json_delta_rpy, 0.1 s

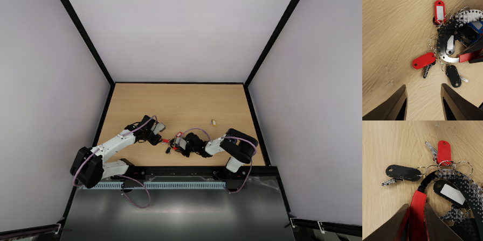R 153 13 15, 16 75 -64, 97 -23 -2, 18. L 197 129 84, 20 -40 -89, -68 -71 17, 39. Camera -169 -7 950, 50 0 -87, 0 -100 0

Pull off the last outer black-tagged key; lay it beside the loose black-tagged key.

{"right": {"position": {"x": -0.8, "y": 0.2, "z": 0.0}, "grip": 0.00}, "left": {"position": {"x": -9.0, "y": -11.3, "z": 0.1}, "rotation": {"roll": 0.0, "pitch": 0.8, "yaw": 1.2}, "grip": 0.42}}
